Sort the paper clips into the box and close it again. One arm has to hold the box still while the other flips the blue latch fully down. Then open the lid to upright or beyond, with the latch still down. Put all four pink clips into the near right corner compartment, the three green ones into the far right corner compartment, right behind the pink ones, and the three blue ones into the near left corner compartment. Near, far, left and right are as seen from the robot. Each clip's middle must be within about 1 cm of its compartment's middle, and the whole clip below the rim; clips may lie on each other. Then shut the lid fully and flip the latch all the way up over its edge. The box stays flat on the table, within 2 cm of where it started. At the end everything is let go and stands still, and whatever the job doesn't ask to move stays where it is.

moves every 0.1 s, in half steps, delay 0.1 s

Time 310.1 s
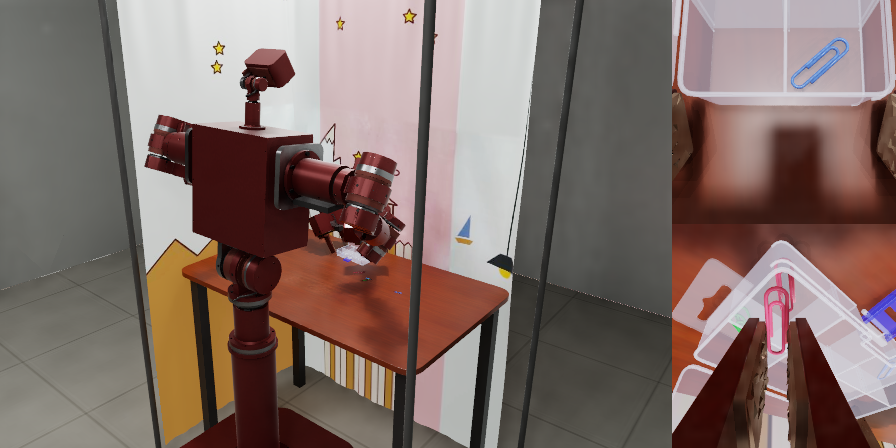C520 R524709738500590543400498504006e538644636 L504714762540585465430503429064e421645741

R498508504
R500504500
hold
hold
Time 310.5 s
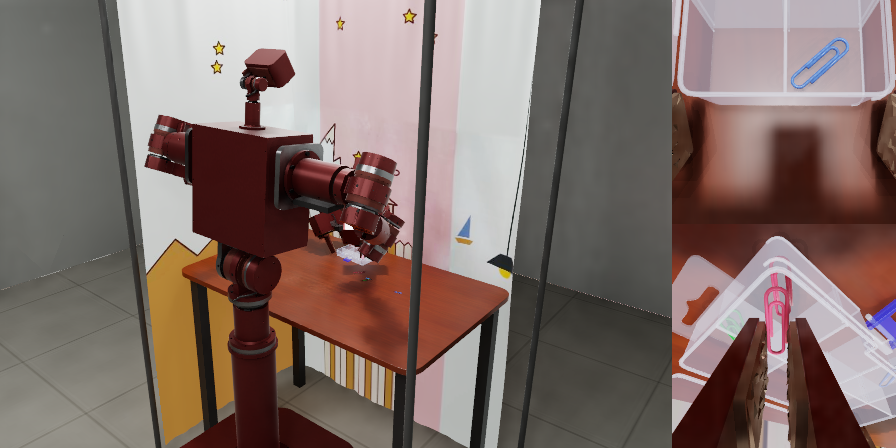C520 R524710739500590543400498503006e538643637 L504714762540585465430503429064e421645741

hold
hold
R500500500500500500514
R500500500500500500508
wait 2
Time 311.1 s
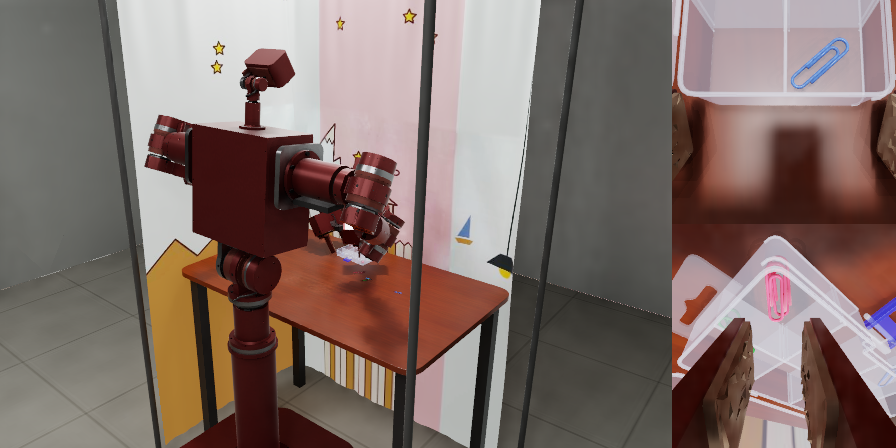C520 R524710739500590543400498503014e538643637 L504714762540585465430503429064e421645741

hold
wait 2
R500496500
R500490500
R505484488497512503500
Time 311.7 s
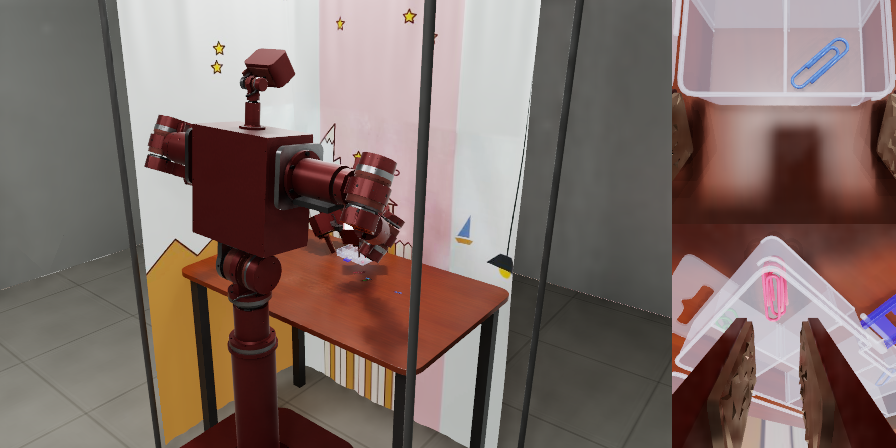C520 R523710739500590543400499503014e539643637 L504714762540585465430503429064e421645741

R512480474492522506500
R523486455488538510500
R530490442486554514500
R537500423483570514500
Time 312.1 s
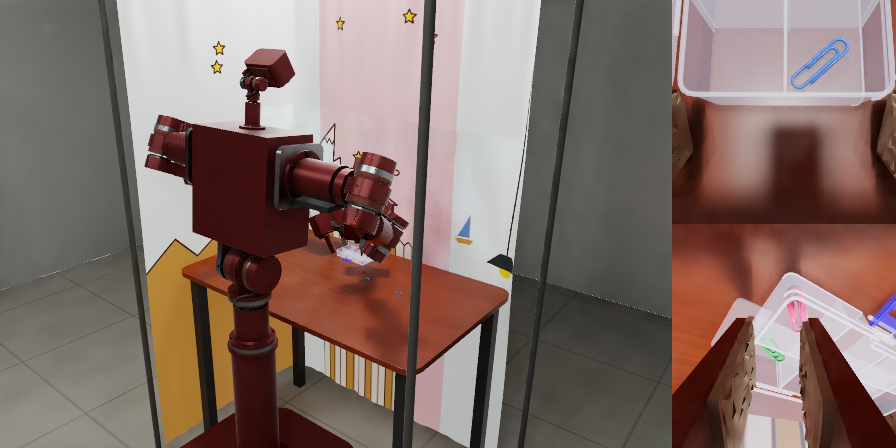C520 R527706730504594535406492532014e542644635 L504714762540585465430503429064e421645741

R543508410480580514500
R546512402480590511500
R550512397482596507500e520524473
R550512394486596501500e520524471
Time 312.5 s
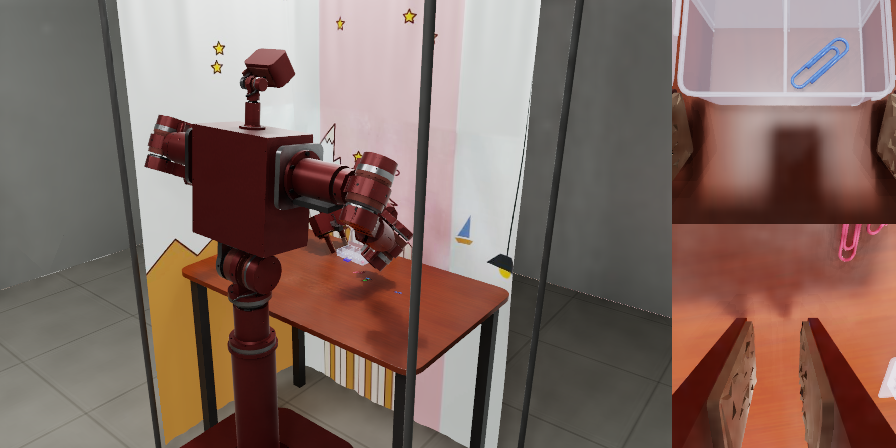C520 R537708710513598516449493586014e545650630 L504714762540585465430503429064e421645741

R551512393486596496500
R545512401489590493500
R540510410491582489500
R536510424494568487500
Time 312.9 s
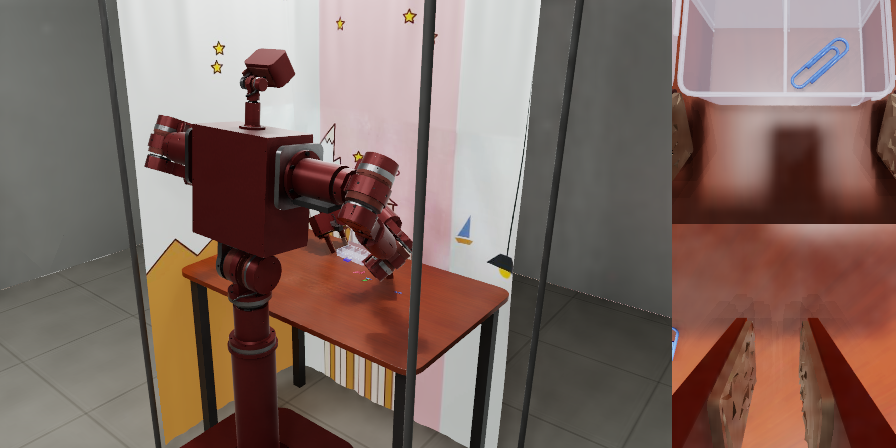C520 R547710688523597495515501599014e546655624 L504714762540585465430503429064e421645741

R529508437497556487500e509514480
R520504458498538491500e514506486
R514502473499522496500
R505502488500512497500
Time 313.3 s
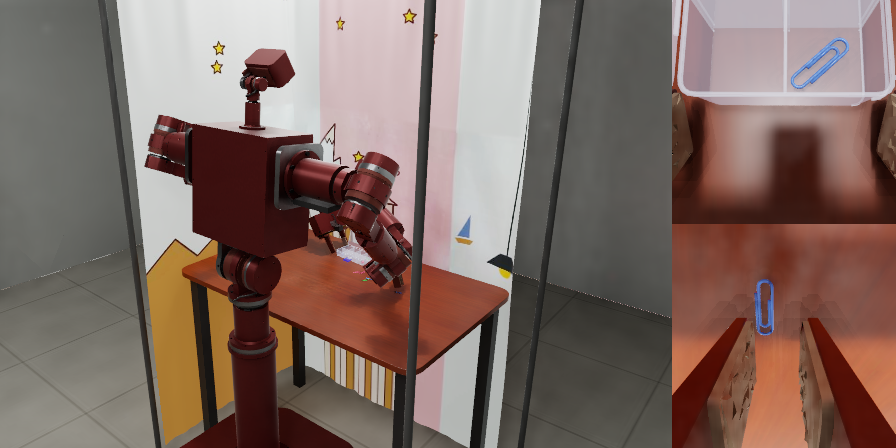C520 R551711679526596487543500590014e547658621 L504714762540585465430503429064e421645741

hold
hold
hold
R500506500
R499512498
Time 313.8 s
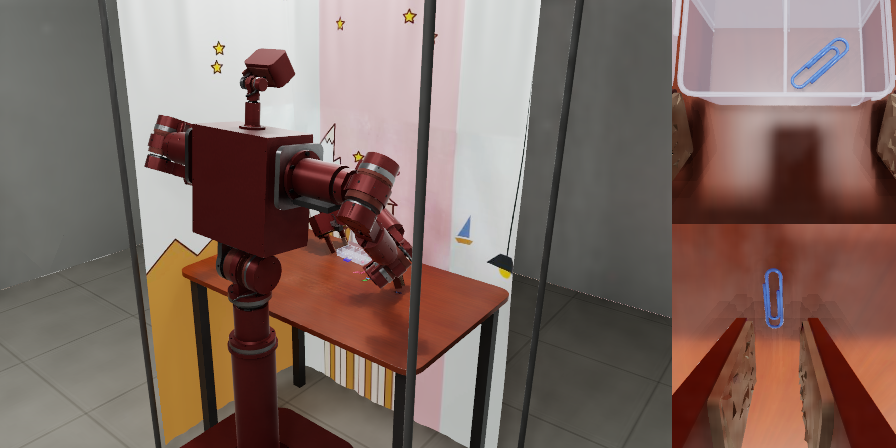C520 R552712678527595486546500589014e547659620 L504714762540585465430503429064e421645741

R499516498
R500518497
R500516497
R500512500e511494501
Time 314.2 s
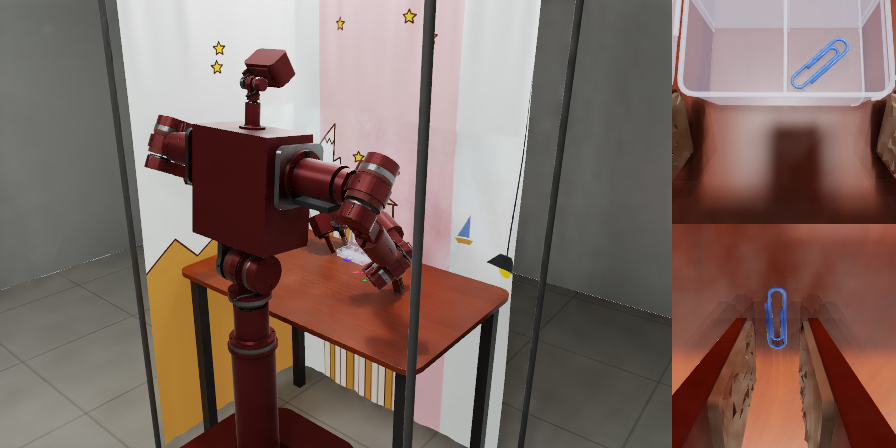C520 R551715678526595487546500589014e547659619 L504714762540585465430503429064e421645741

R500508500e513492503
R502504499
hold
hold
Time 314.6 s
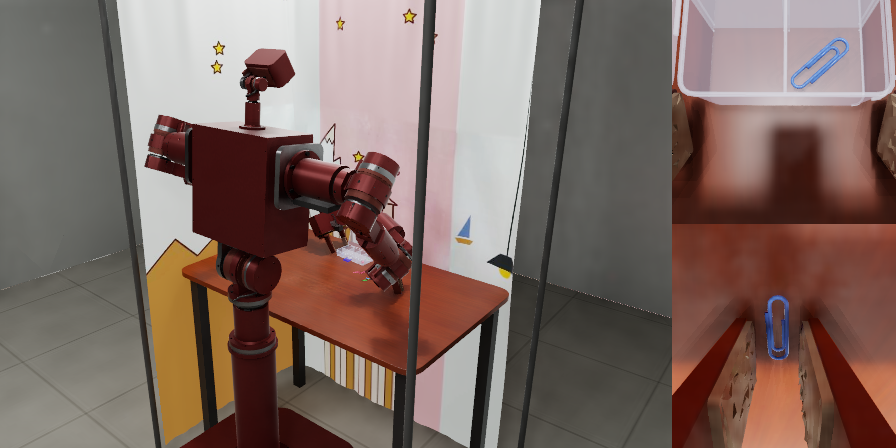C520 R551716678527595486546500589014e548659619 L504714762540585465430503429064e421645741

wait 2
R500502500498500501495
R500502500498500501495
R500500500500500500495
R500500500500500500495
R500500500500500500495
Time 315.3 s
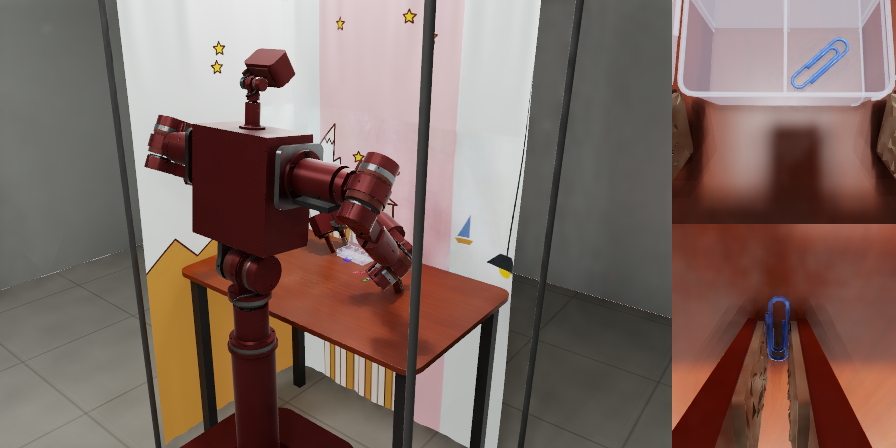C520 R551716678527595487546500589006e548659619 L504714762540585465430503429064e421645741

R500500500500500500495
R499500498500500500495
R502500499500500500507
hold
hold
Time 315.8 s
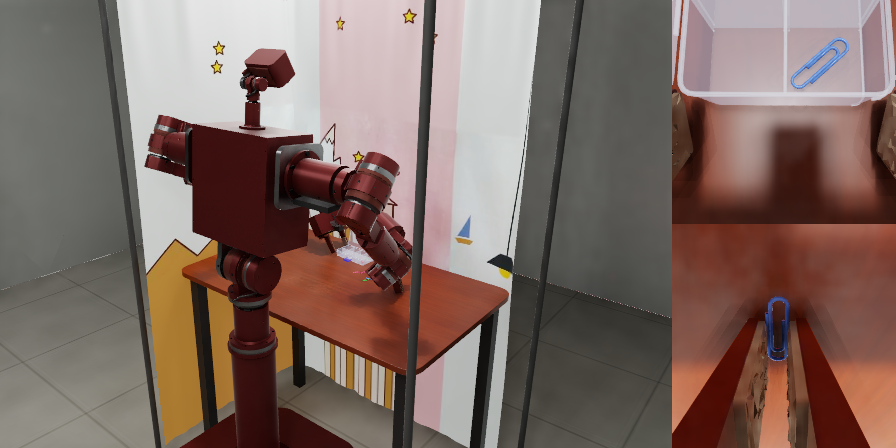C520 R551716678526596487546499589006e548659619 L504714762540585465430503429064e421645741

hold
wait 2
R500494500
R498488501
R490478516503490503500
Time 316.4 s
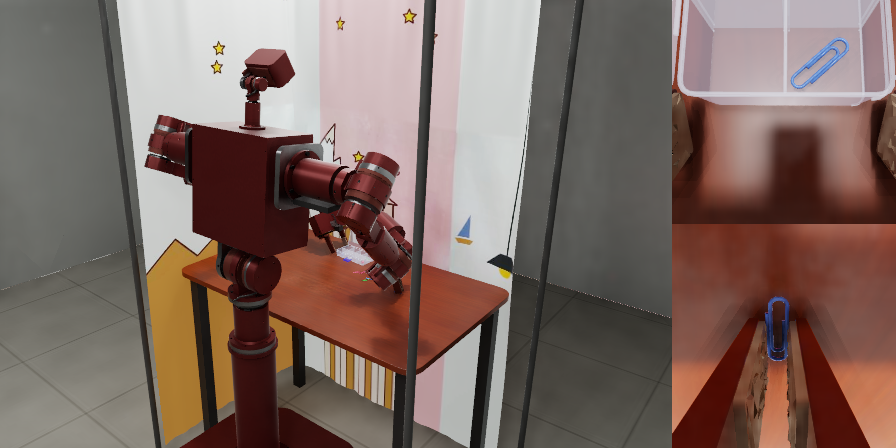C520 R551716678527595486546500589006e548658620 L504714762540585465430503429064e421645741

R481470531506480508500
R468472555510468512500
R456478573513456513500
R439484589519442513500
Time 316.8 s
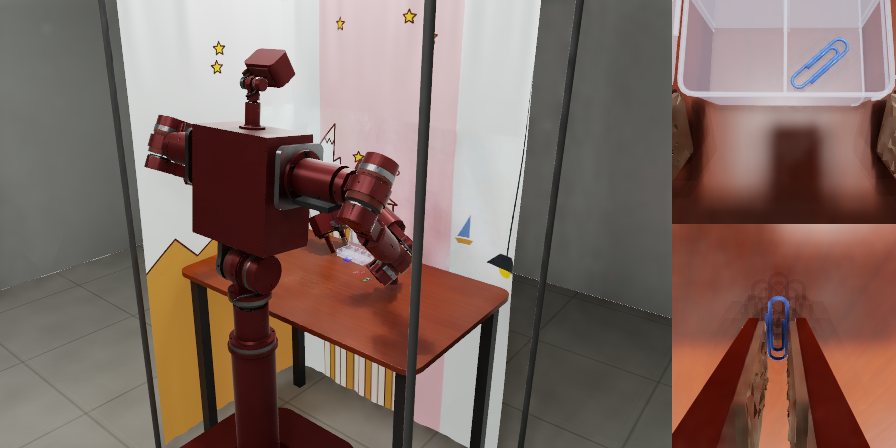C520 R546711686522598496528498596006e549656622 L504714762540585465430503429064e421645741

R427492597523434512500e504476520
R412492604526426507500e498480520
R404490607529418504500
R399490607533416496500
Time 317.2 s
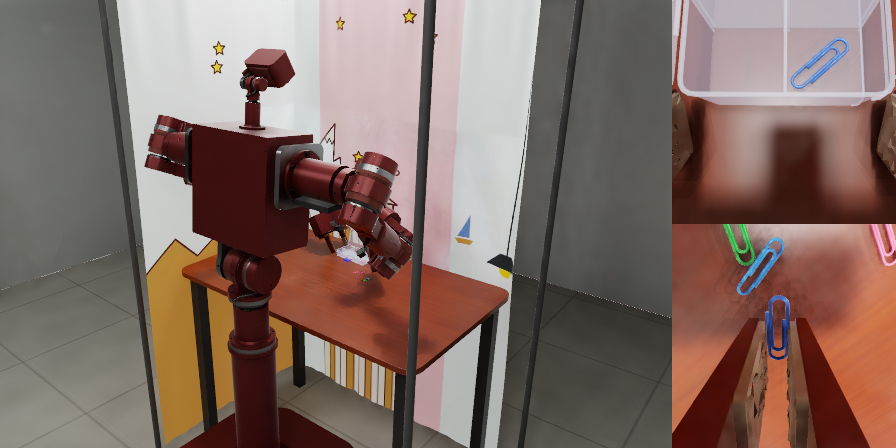C520 R530709708510597521476481595006e548651627 L504714762540585465430503429064e421645741

R399490604536416491500
R412492604537416482500
R426492602538420477500
R451492598534428472500
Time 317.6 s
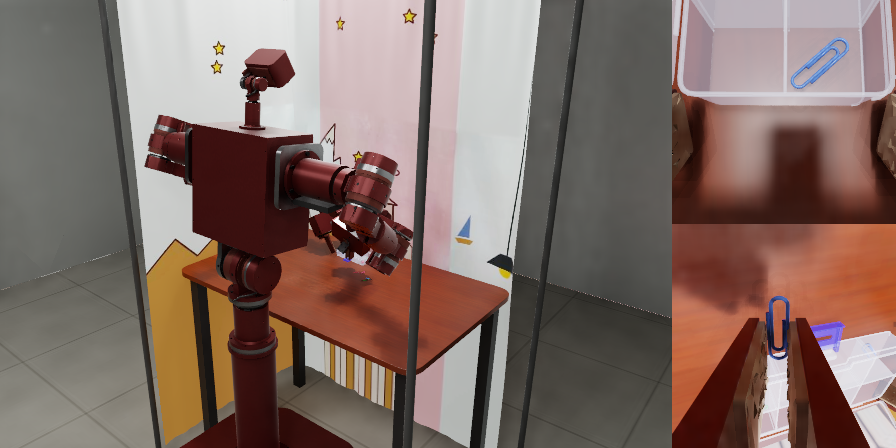C520 R508707733494586551418467547006e544648631 L504714762540585465430503429064e421645741

R470492595533436470500
R488492583528446471500
R499492571524452472500
R504498551517464476500
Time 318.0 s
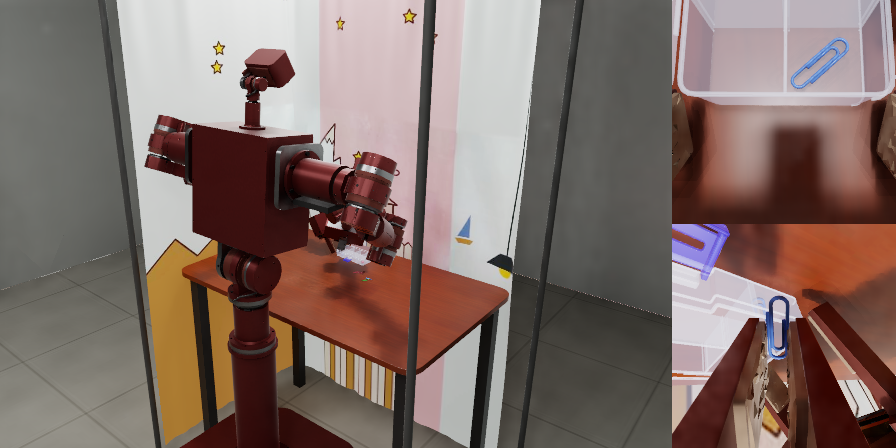C520 R505706751487576564401483500006e539643637 L504714762540585465430503429064e421645741

R504504536512474480500
R501510517507482486500
R501516507503492495500
R500514503
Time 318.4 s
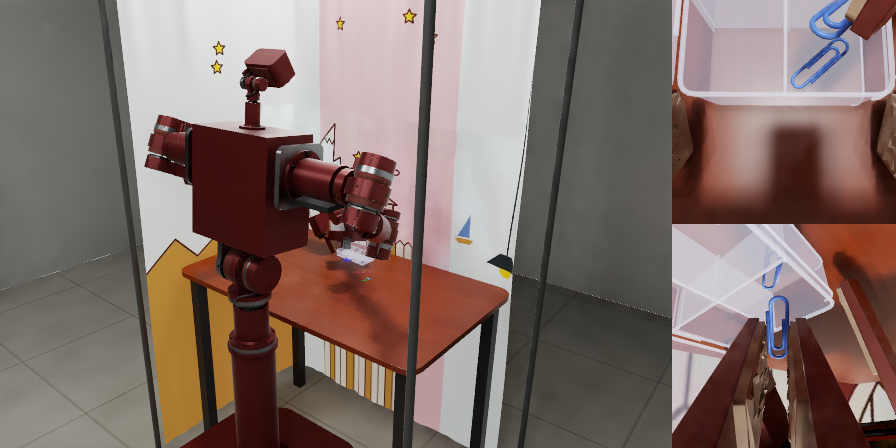C520 R506708756486573567401494486006e536640639 L504714762540585465430503429064e421645741

R497510500
R497506500
hold
hold
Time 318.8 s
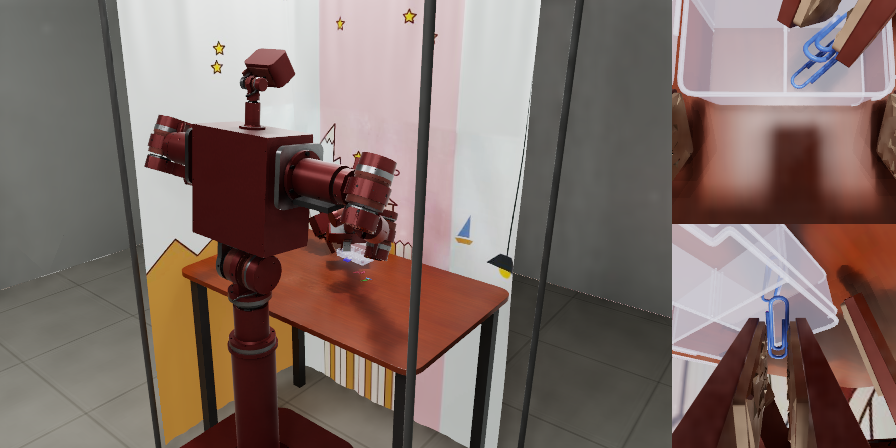C520 R506709756486573567401494486006e534641639 L504714762540585465430503429064e421645741

hold
hold
R500500500500500500514
R500500500500500500508
hold
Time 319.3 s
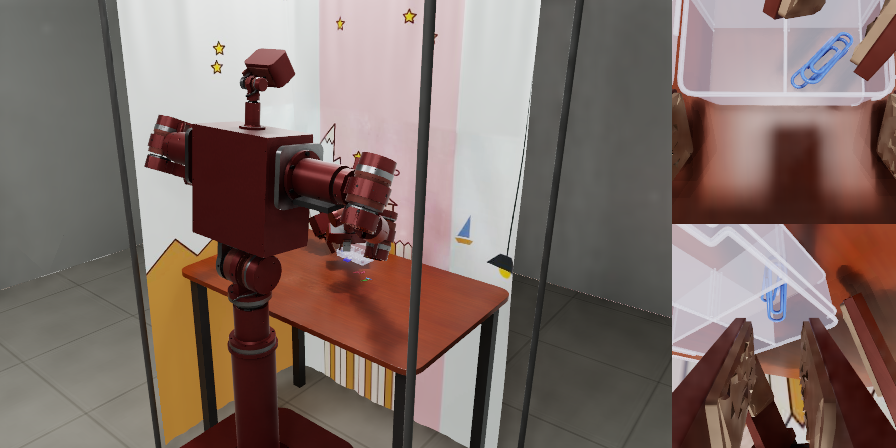C520 R506709756486573567401494486016e534641639 L504714762540585465430503429064e421645741

hold
hold
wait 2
R500494500
R500490500
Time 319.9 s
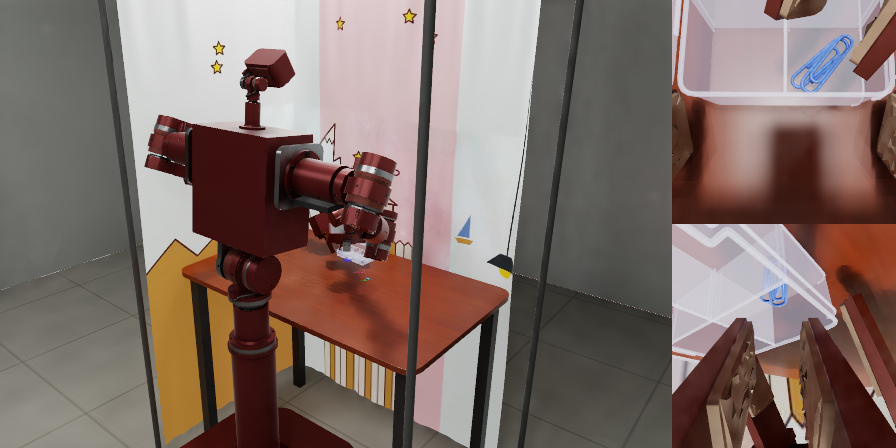C520 R506709755486573566401494486015e535640639 L504714762540585465430503429064e421645741

R507486489494506502500
R512482480488512505500
R522486467479520509500
R528492456473528512500
